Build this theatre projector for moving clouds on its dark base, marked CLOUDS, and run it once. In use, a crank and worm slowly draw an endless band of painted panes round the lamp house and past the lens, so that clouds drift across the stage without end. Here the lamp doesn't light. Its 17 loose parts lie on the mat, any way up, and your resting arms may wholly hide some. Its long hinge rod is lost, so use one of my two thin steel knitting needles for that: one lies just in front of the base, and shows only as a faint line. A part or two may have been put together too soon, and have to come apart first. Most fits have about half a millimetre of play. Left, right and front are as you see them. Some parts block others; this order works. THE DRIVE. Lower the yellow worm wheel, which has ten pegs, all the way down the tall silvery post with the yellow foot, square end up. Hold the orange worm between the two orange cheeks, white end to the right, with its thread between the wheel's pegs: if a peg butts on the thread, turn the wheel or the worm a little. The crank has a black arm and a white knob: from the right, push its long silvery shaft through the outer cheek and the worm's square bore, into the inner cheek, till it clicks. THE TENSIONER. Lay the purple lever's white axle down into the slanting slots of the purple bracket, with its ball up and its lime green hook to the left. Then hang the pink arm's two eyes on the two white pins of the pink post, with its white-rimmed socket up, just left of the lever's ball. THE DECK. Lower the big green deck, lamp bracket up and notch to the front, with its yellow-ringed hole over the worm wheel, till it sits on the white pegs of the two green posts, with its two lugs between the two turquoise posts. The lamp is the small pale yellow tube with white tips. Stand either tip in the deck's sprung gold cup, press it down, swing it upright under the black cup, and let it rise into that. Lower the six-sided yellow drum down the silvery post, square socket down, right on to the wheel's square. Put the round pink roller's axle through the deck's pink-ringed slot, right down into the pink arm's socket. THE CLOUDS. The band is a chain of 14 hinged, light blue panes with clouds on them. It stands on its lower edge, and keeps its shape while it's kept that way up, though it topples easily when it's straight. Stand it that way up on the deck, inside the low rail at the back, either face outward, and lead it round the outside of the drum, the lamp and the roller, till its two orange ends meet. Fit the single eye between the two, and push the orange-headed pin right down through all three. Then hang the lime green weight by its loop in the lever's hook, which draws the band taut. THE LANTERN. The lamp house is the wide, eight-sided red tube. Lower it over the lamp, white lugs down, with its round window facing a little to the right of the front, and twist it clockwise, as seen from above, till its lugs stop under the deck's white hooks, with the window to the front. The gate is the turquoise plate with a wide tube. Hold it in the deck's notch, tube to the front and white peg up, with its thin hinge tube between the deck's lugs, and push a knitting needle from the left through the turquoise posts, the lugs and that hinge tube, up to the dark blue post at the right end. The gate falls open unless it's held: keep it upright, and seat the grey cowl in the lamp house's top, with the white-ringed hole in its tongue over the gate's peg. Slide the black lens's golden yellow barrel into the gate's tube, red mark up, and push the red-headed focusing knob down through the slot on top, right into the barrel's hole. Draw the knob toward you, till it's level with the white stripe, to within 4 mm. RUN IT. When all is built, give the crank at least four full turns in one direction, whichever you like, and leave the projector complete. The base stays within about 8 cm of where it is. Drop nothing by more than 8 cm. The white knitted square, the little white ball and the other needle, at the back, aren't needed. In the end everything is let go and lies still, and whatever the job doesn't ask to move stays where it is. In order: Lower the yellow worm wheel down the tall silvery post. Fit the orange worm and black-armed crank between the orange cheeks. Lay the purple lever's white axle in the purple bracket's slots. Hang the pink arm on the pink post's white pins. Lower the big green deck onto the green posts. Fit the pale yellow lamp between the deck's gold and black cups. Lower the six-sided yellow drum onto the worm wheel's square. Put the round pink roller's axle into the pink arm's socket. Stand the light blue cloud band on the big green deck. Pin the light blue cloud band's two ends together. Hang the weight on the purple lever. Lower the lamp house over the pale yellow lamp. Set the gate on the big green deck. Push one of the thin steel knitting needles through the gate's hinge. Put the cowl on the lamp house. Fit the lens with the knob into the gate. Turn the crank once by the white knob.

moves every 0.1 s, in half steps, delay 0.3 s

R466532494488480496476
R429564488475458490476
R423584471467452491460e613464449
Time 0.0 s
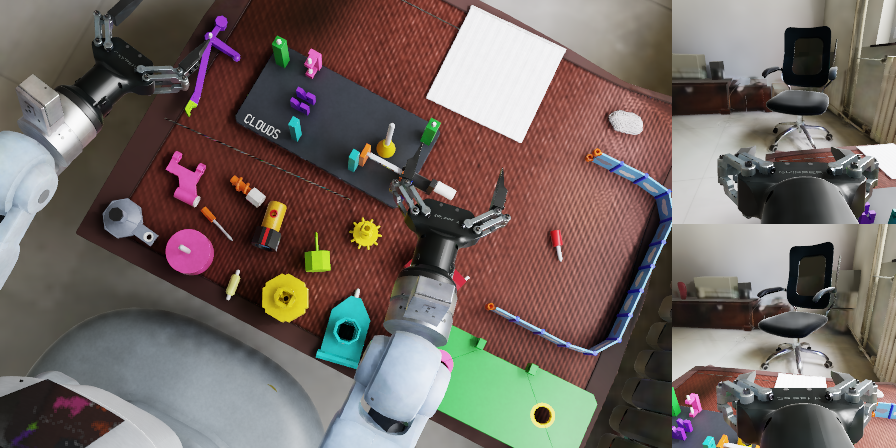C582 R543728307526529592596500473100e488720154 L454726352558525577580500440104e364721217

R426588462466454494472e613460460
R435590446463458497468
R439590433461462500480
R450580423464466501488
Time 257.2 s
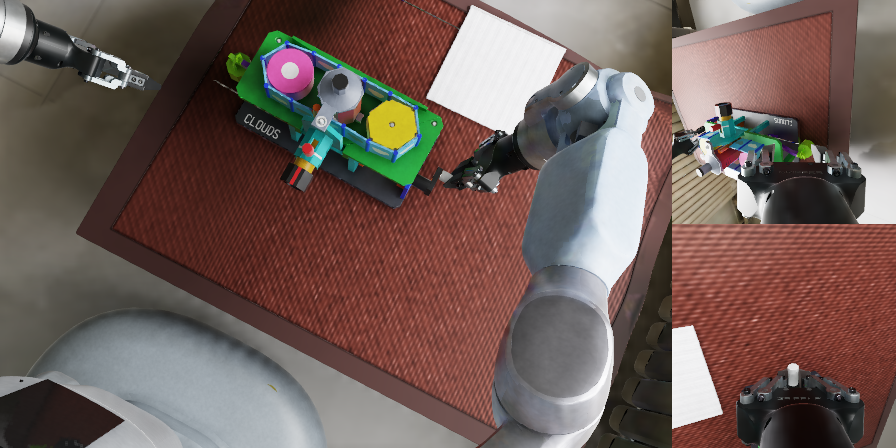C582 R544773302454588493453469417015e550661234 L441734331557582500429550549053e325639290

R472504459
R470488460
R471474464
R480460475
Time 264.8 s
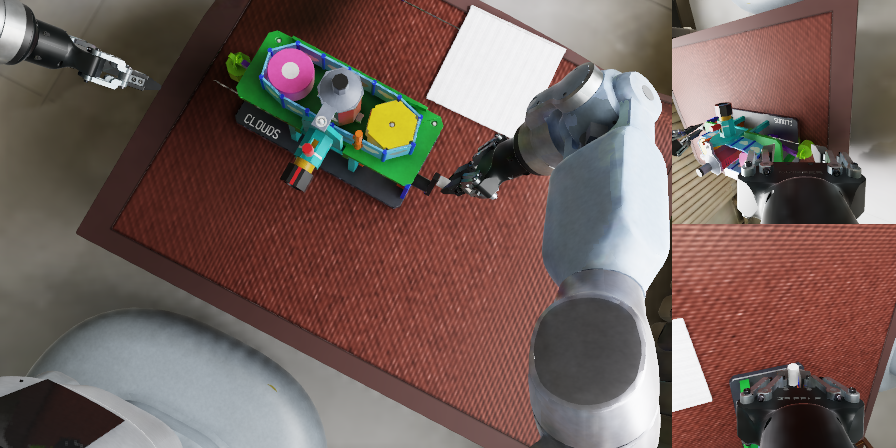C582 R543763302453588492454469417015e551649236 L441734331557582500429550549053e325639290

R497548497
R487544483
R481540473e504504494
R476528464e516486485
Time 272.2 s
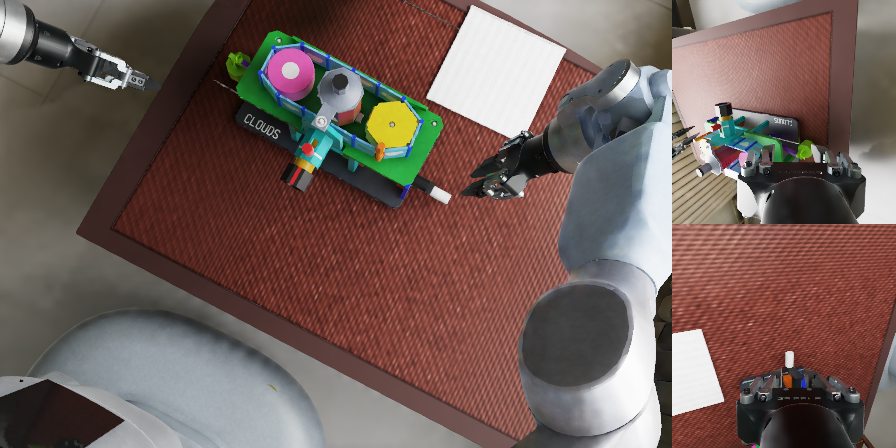C582 R550757300453588493454469417031e552644236 L441734331557582500429550549053e325639290

done
